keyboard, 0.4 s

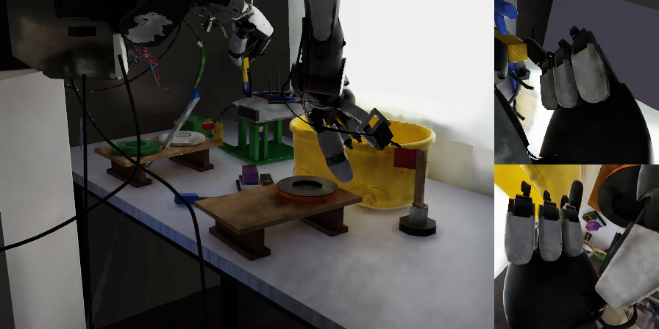R 175 321 999, 0 100 0, -13 0 -99, 68, tips 31 120 77, 34 27 83, 22 77 10, 38 76 -3, 52 74 -17. L -11 213 1562, 5 100 2, 70 -5 71, 18, tips 33 -90 72, 34 -46 74, 21 -71 12, 36 -70 -1, 51 -70 -13. Camera 438, 0 30 95, 100 0 0

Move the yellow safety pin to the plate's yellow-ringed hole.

R> z6 L> d14 f5 w3 q2 j2 x18
